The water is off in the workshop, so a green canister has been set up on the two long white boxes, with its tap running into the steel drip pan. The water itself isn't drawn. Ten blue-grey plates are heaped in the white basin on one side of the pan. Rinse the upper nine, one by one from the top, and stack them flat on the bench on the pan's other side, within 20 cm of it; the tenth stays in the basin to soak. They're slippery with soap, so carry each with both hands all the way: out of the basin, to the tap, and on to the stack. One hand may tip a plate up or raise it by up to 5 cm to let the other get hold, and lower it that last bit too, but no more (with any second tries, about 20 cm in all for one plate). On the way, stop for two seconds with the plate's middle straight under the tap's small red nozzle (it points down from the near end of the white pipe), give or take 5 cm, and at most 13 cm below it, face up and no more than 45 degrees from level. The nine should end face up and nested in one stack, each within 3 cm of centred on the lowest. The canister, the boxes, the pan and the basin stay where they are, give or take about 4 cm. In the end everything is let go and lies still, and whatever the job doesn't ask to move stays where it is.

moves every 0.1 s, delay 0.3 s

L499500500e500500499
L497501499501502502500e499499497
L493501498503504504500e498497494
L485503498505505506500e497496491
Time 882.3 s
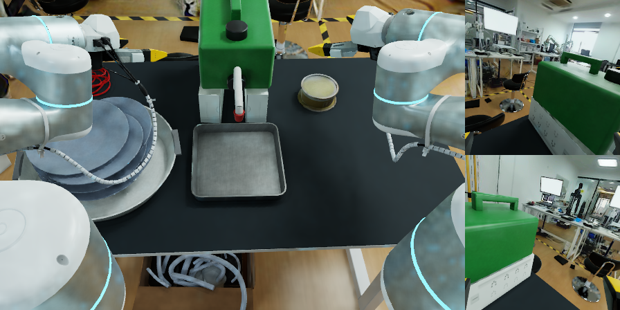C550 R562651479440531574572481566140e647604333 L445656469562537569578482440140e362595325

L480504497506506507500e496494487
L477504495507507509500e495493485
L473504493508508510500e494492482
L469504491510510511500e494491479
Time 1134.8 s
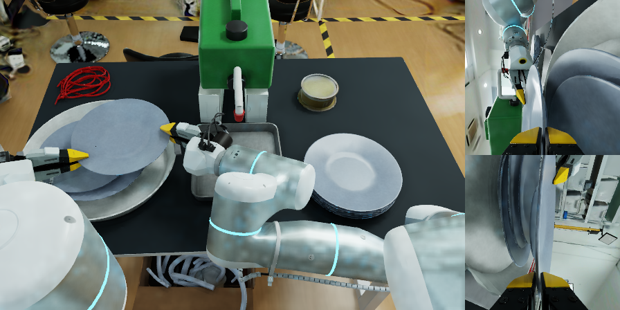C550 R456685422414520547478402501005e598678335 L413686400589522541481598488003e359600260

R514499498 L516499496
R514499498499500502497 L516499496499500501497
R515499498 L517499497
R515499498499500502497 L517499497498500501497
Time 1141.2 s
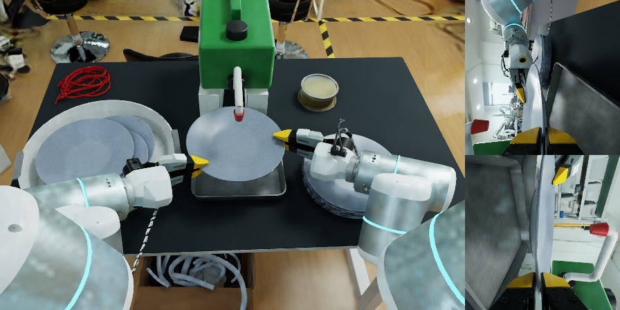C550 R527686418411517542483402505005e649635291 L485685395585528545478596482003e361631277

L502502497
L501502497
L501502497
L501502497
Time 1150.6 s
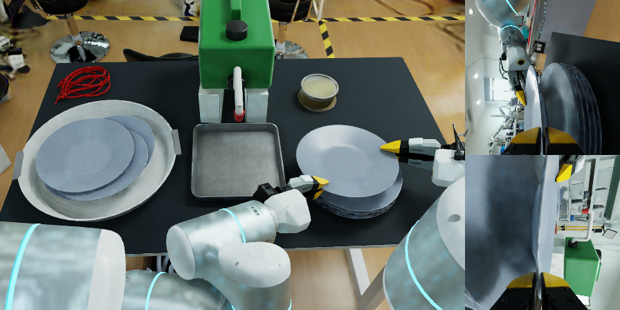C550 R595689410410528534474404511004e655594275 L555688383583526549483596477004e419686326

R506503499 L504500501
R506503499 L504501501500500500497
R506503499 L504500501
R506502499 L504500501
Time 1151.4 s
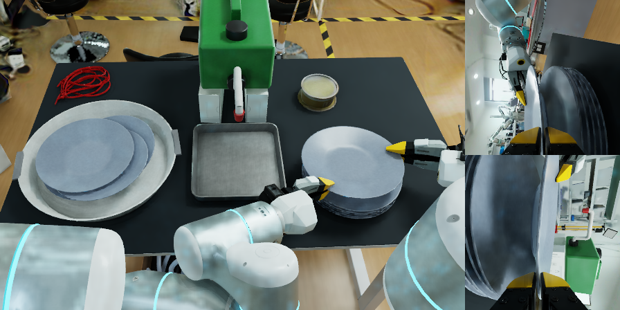C550 R598690410410529534473404511004e655594275 L559689383583526549483596477004e423687327

R506502499 L504500501
R504502499 L502500501
R503502499
R502502499
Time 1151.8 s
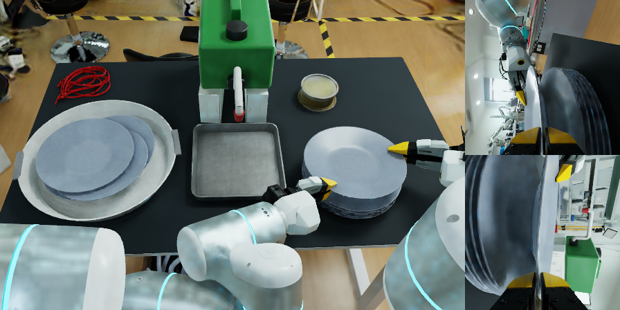C550 R599690410410529534474404511004e655594276 L560689383583526549483596477004e424688327

R502502499
R502502499
R502502499
R502501500
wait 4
R501503500496501492521 L500502500495501507521
R501505500493500484521 L500504500491502514521
R499500501493499481516 L506487501493505515514
R496501500494499482500 L506487501493505515500
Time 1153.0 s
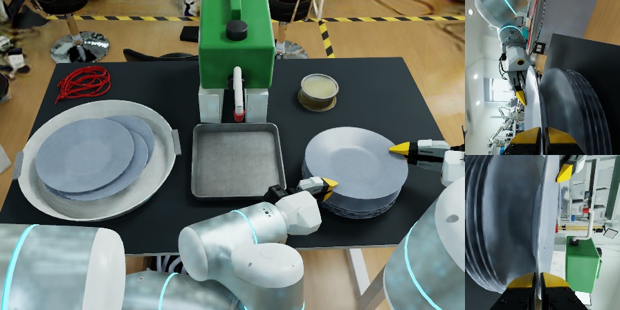C550 R600690410410529534473404511004e655593276 L561689383583526548483596477004e425688327

R494502497493498482500 L504488502493504515500
R495502497492498482500 L503489502493504515500
R498500500493498482500 L500490501493504515500
R502500500493498483500 L497490500493503516500
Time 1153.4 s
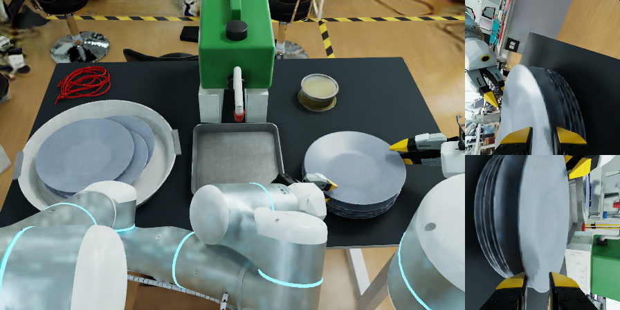C550 R602693410423557530448418522024e653577281 L560694382574555539459582460023e439676351

R507499501496499490500 L495490498496501509500e522489511
R510496502500499497500 L494490497
R512497502 L490498490499500501500
R518495504 L490498487
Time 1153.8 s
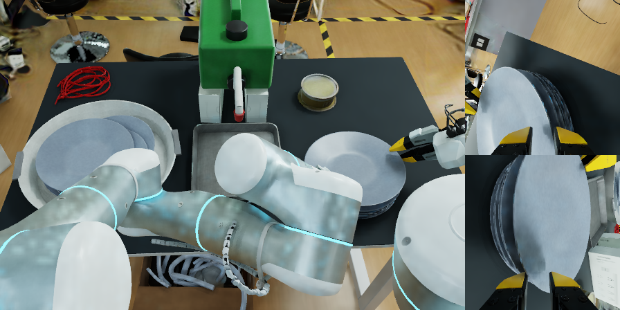C550 R604693410439576522430435528025e649561290 L559693380561574528441566454024e451667363

R518494505 L491498488
R519493506 L491498487499501501500
R515494505 L493499490
R506495503501501502500 L493498491499500499500
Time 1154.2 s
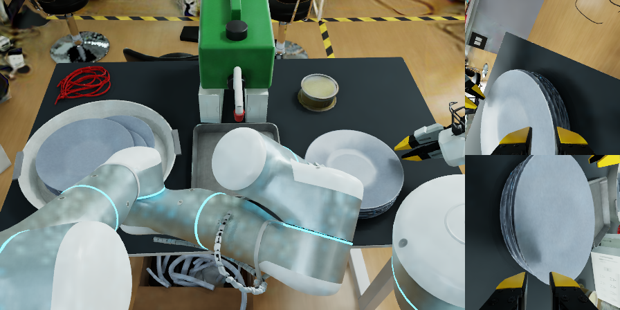C550 R607692410439576521429435528025e648559291 L555690378560575528440565454024e452667363

R497494502502501505500 L490497492500499497500
R493494502503501507500 L486499494502499495500
R492494501504501508500 L486501496503500493500
R492494501504501508500 L484503496503500493500
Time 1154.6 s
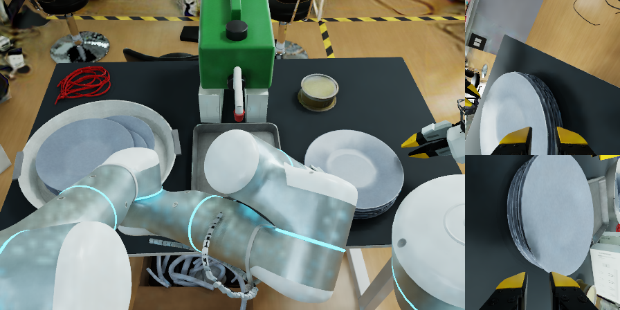C550 R610691411438575522430434528025e648559290 L552689376560575528440565454024e450667363

R492494501504501508500 L483502497503499492500
R494495502503501505500 L488503496502499494500
R494495502502501505500 L487505496502499495500
R491494502503501507500 L487502498503499493500
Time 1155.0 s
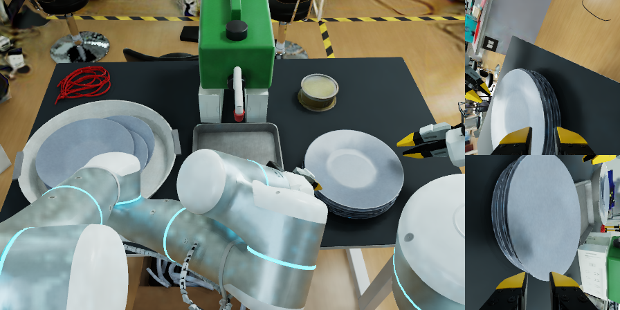C550 R606689410430567525438426525025e650565286 L547687376567567533447574458024e439669360

R489495501504501508500 L483505497502499493500
R490496500504501508500 L482506498502499493500
R493495500502500506500 L486505498501499495500
R493496501502501505500 L485507498500498496500
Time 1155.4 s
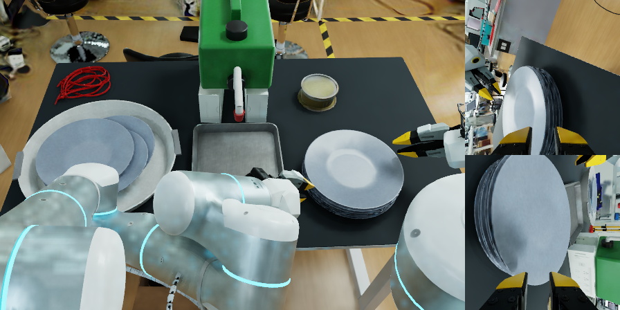C550 R603688411425560527444420523025e652570283 L543687377572558538455581463024e427671354

R493496502503501505500 L485502500501498495500
R490497501503501506500 L481506499501499495500
R489497500502501506500 L481505499501499495500
R489496501502501506500 L479506500501498496500
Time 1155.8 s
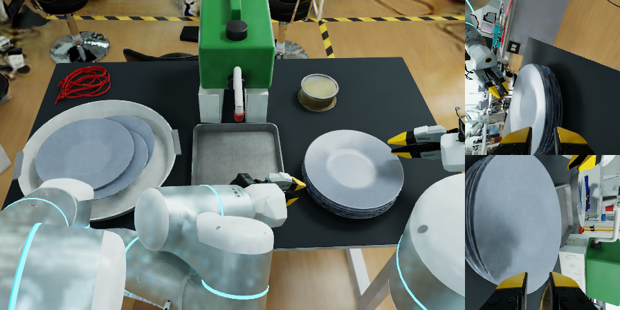C550 R599687410420553529451415520025e653575280 L538686377577550541462586466024e414672345

R489496500503500506500 L481505501501497495500
R491497500503500505500 L483506501500497496500
R492497501502501503500 L482508501
R491497501501501502500 L481505502499499499500
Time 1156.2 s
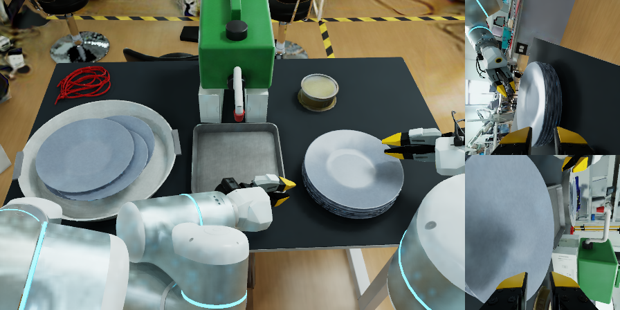C550 R594686410416545531458411518025e654580278 L533686377580542543469590471024e402672334

R489497501501501502500 L481501502
R489497500501501502500 L480502503
R489497500501500502500 L482500502500499499500
R489497500501500502500 L482500503
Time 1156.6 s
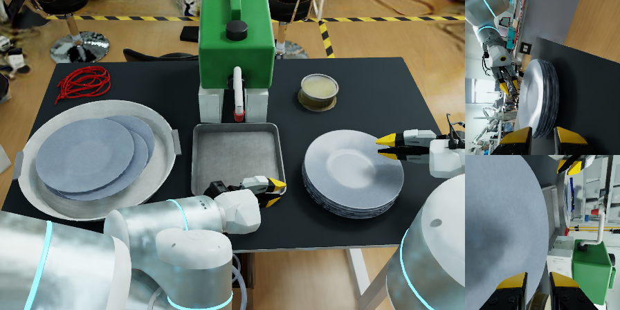C550 R590686409415541532462409516025e654583276 L527687378581539544472591471024e393670324

R489498501501501502500 L480502502e477482485
R488497501 L481500503e478481486
R493498501501501502500 L487502501
R493498500 L487500502500499500500
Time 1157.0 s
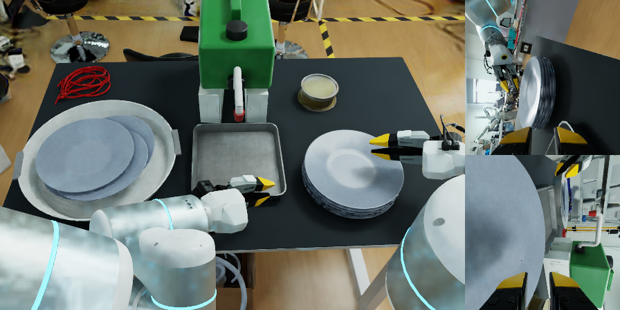C550 R586685409414539532464408516025e654585276 L521687379581538544473592471024e385665318

R491499500e500501501 L486500502
R488498500e500500502 L481501502
R486499499 L481500503e479478484
R486499499 L481500503e479476484
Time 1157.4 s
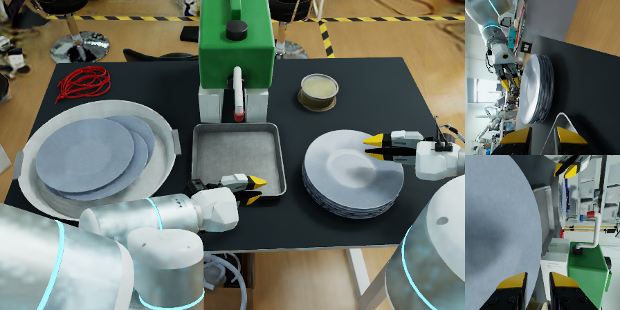C550 R582685409413537533466407515025e655587275 L518687379581538544472592472024e380661315

R485499499 L481503503500500501500
R485499499 L480504503
R485499499 L479502504
R485499499 L480500504
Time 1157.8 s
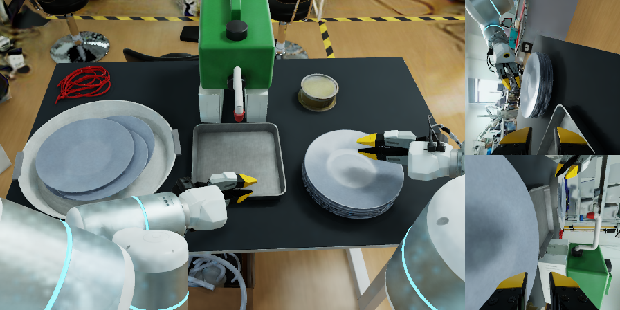C550 R577685409413537533466407515025e655588276 L511686380582537544473592472024e372653309

R485499498500501501500 L480499504500499500500
R485499499 L480499504
R485500498 L479500504
R487500499501501501500 L480500504500499500500
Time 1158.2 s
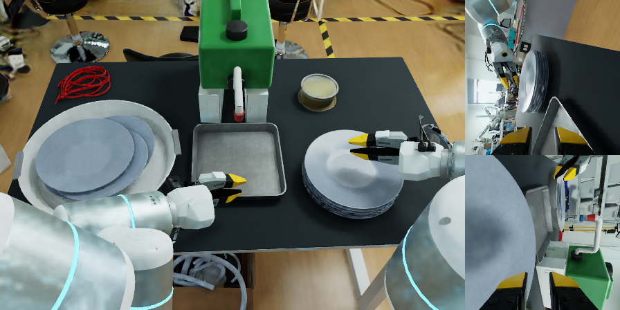C550 R572684409414537534466407515025e655589277 L505686380582538543472592473024e367646302

R485499499 L480500503
R485499498 L478500504
R486499499 L479500504500499501500
R486499499500501500500 L480500504
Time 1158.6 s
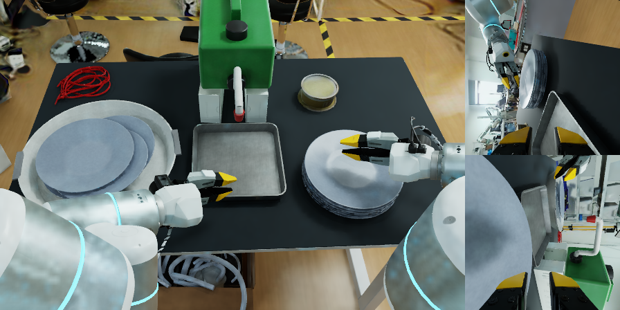C550 R567684408414536535467407515025e655592277 L500686381582537543472592473024e363639294

R485499499500502501500 L480499504
R484499498 L480499504e495482471
R485499498 L480499504501499500500e497483470
R486499499500501501500 L473510505
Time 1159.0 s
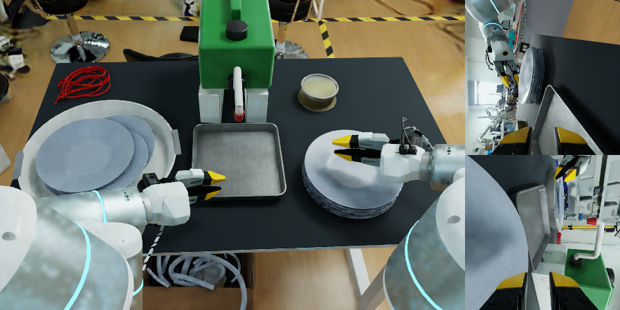C550 R562684408414536536467407515025e656594277 L493686382582538542471592474024e360632287

R485499500 L476504505
R484499499500502501500 L479499504500499501500
R485498499 L479499504
R484498498500501502500 L479499504500500501500
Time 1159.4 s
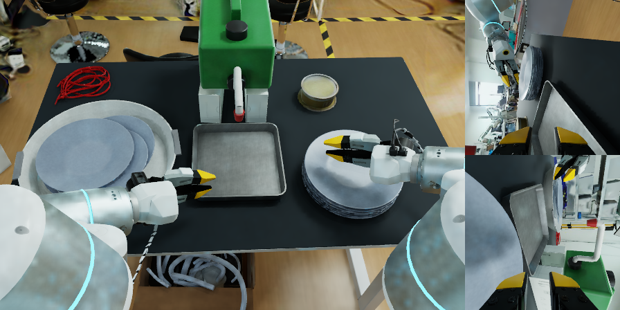C550 R557684407414535537468406515025e656598278 L488686383583537542471592475024e359626279

R486499499501502502500 L480500504e502487476
R486500499 L478501505e503490475
R485499498500502501500 L475504506501498501500
R487498499500502501500 L475502505
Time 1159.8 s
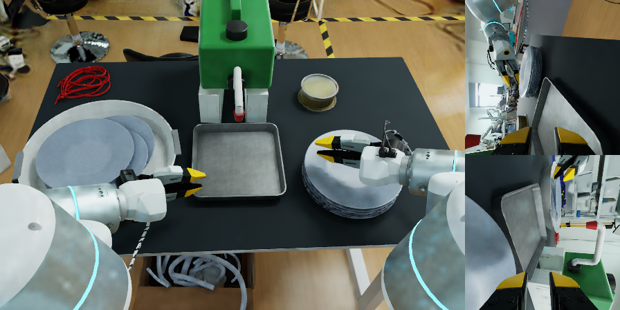C550 R552684407415534539469406516025e656603279 L483685383583537541471592476024e358619273

R484498498501502502500 L477501505
R485499499 L478500504500499501500
R485499498500502501500 L479500504
R486498499501502501500 L479500504501500501500
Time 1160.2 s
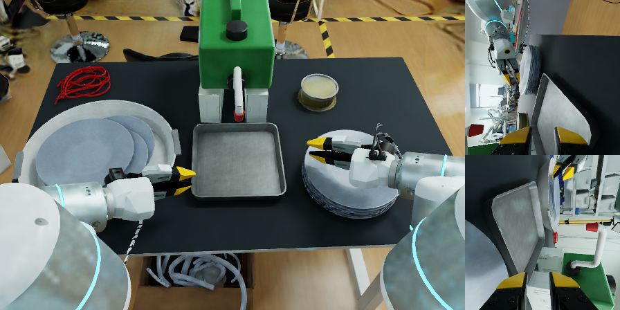C550 R546684407416533542471406516025e655609279 L476685384583537541471593477024e359616265

R484498498501502502500 L479500504
R486499499500503501500 L478501505
R486498499500503501500 L478500504
R484497499501502502500 L479500504500499501500
